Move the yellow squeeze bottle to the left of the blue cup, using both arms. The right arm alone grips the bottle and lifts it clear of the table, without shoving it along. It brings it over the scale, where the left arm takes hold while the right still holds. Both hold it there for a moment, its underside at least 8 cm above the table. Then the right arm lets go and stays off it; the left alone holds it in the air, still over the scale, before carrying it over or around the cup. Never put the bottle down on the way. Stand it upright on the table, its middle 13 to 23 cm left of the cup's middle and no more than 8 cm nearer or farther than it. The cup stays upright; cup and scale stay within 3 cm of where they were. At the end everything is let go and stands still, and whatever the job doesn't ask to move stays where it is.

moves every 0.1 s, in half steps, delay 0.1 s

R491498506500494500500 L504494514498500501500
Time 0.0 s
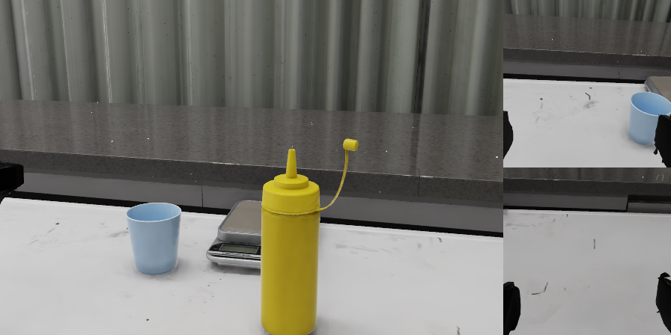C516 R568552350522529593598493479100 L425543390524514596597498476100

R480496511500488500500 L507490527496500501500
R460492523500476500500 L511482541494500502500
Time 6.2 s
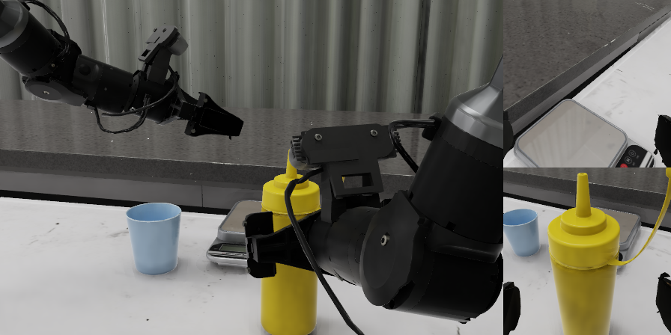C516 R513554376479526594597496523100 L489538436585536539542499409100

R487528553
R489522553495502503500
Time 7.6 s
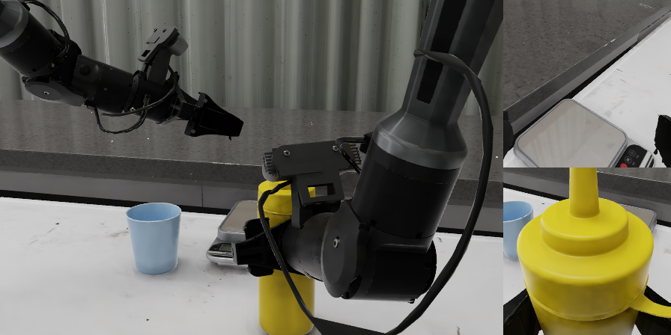C516 R508562390477530593597495525062 L489538436585536539542499409100

R505476503
R503458503
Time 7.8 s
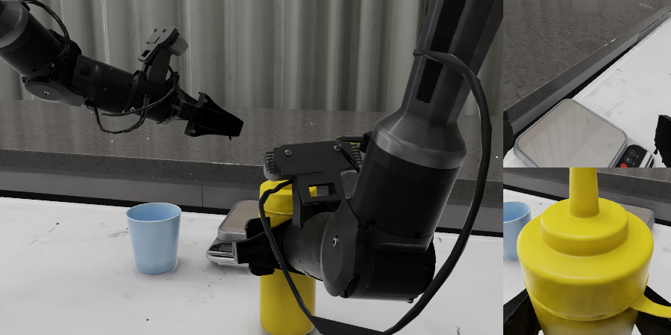C516 R508562390478530593597496524062 L489538436585536539542499409100

R502426516
R501404529500498500490
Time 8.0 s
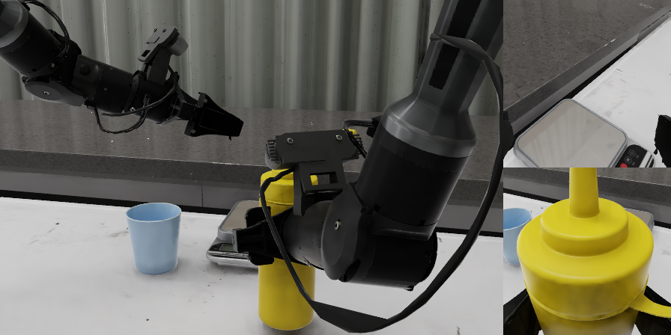C516 R508558390478530593597498524062 L489538436585536539542499409100

R498398556501486498490
R495402576501474496490
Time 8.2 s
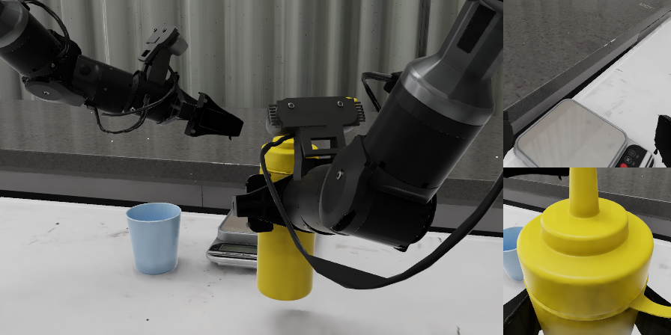C516 R508550393478529593597499524062 L489538436585536539542499409100

R493428583500464494490
R487448578500460494490
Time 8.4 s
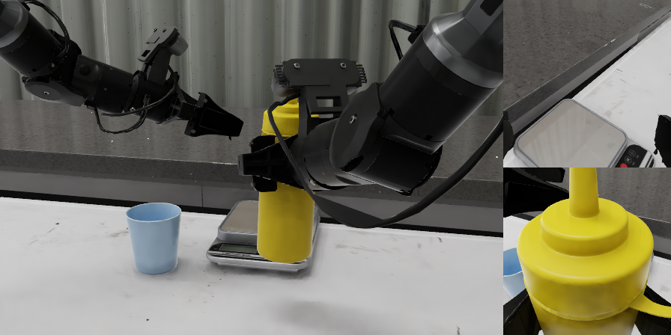C516 R508542401472529591595500530062 L489538436585536539542499409100

R489464567499464496490
R489476569499464496490
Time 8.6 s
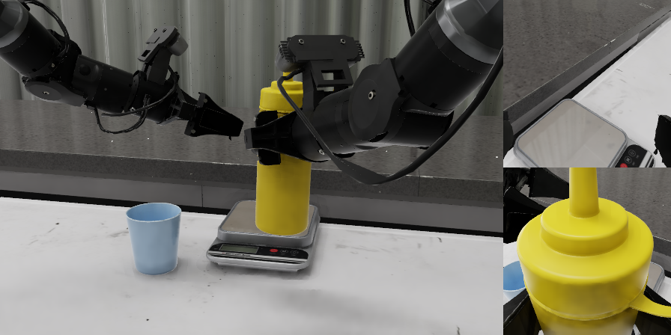C516 R507538408462529588592499540062 L489538436585536539542499409100

R493480574499464498490
R494482566500470500490
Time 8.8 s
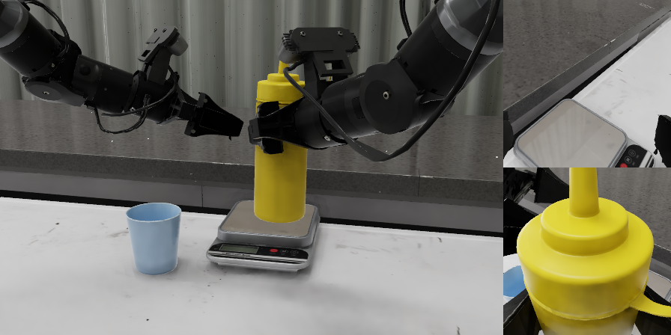C516 R507537414454531583587499549062 L489538436585536539542499409100

R494480566501470502490
R495476574502470506490
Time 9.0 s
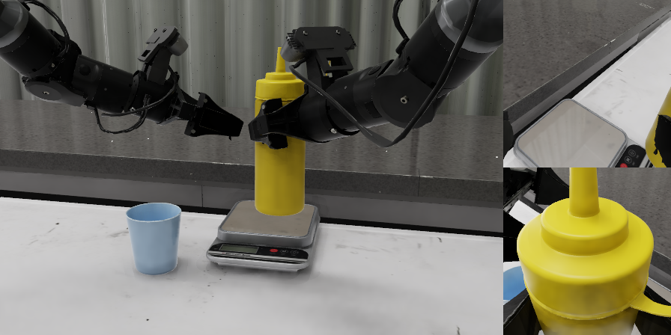C516 R506538420446532578582498557062 L489538436585536539542499409100

R496474578502472506490
R500478572501480504490
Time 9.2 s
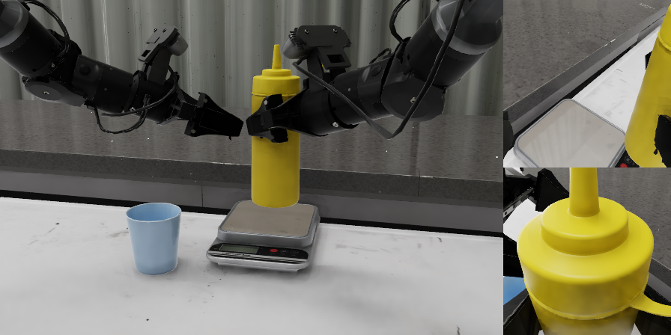C516 R505537426438531572576498565062 L489538436585536539542499409100

R503478565501488504490
R507474558502494506490
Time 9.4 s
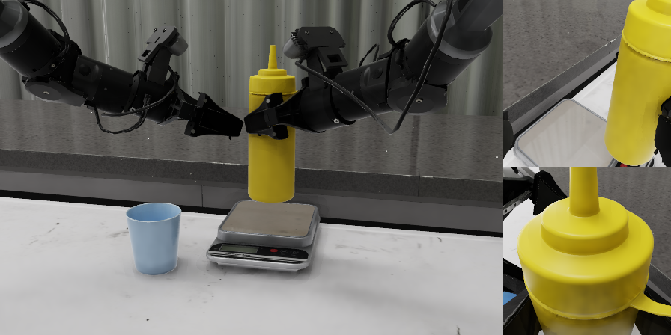C516 R504538432432532567570499571062 L489538436585536539542499409100

R511470551502500506490
R514466546503504505490
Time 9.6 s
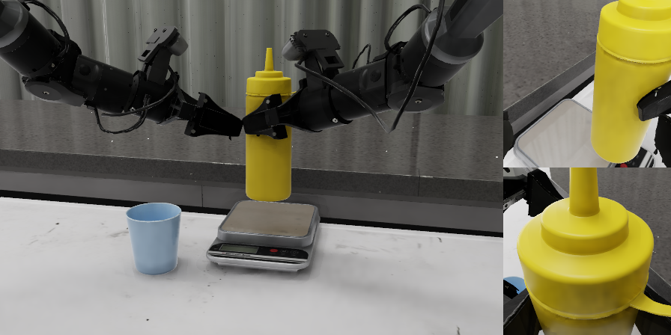C516 R503539436429532563566500575062 L489538436585536539542499409100

R515464535504508507490
R517462533504510507490
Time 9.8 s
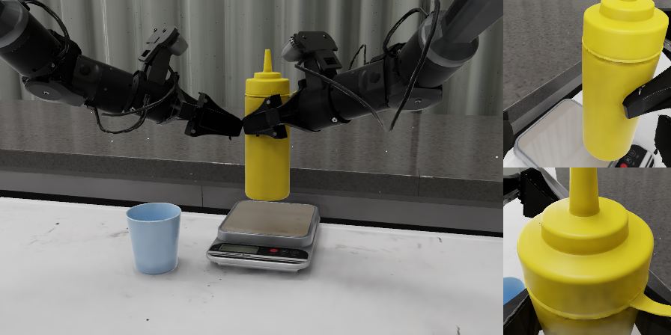C516 R502540438428533561564500577062 L489538436585536539542499409100

R516460531504512507490
R519458532506514507490
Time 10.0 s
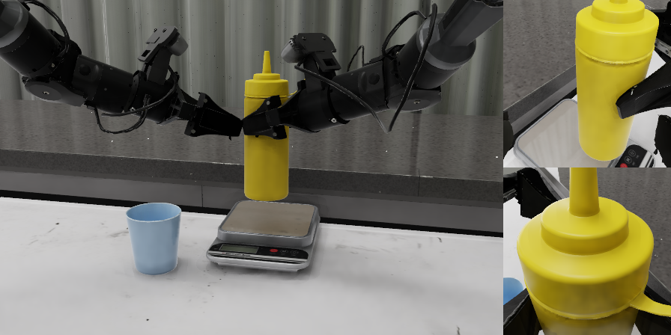C516 R502540439427533560563500577062 L489538436585536539542499409100

R519456534506514507490
R520456536506514507490
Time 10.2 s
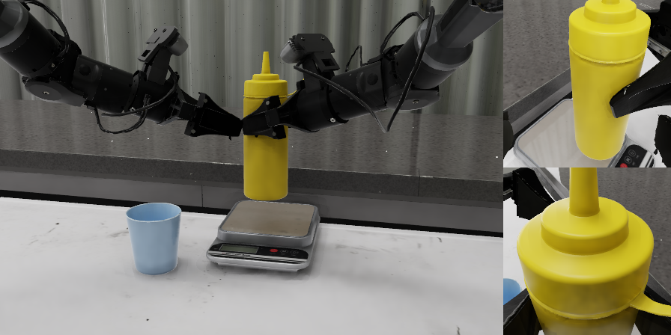C516 R502541441427533559563500578062 L489538436585536539542499409100

R520456536506514507490
R520454528506516509490
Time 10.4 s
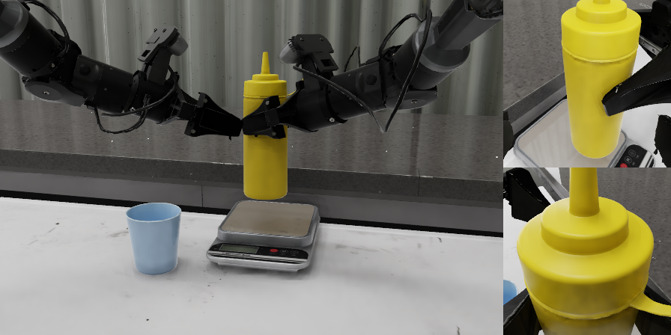C516 R502541442426533559563500578062 L489538436585536539542499409100

R520452522506516509490
R520452520506516509490
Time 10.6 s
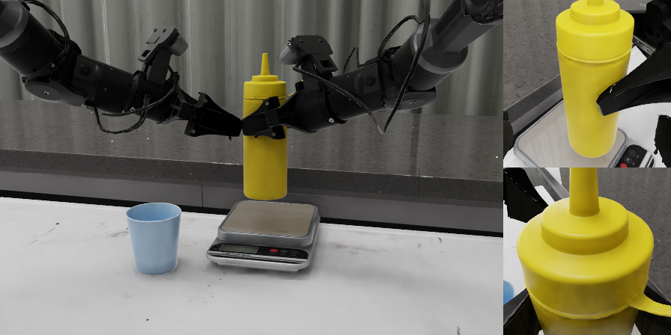C516 R502541443426534559563501578062 L489538436585536539542499409100

R520450520506516509490
R520450520506516509490
R520450520508516508490
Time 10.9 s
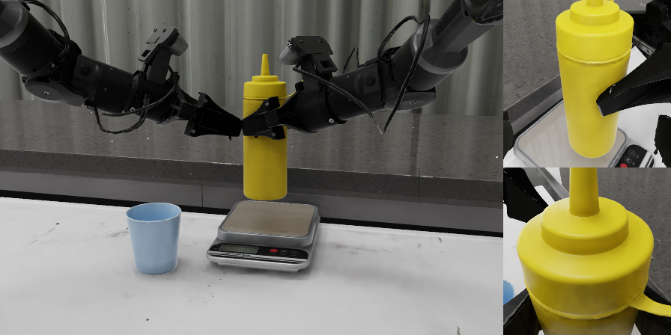C516 R502541443426533559563501578062 L489538436585536539542499409100

R519454518508514506490
R516464514507512504490
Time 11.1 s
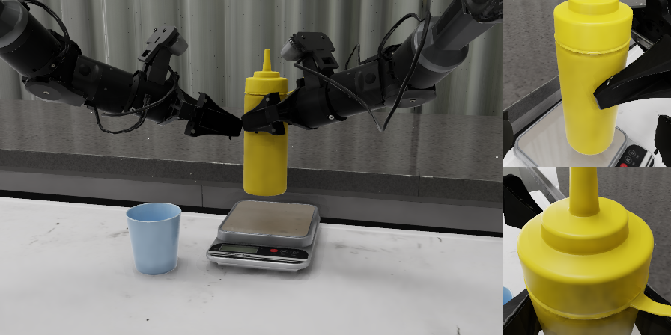C516 R502539444427532561565502576062 L489538436585536539542499409100

R510478508504506501490
R505492503
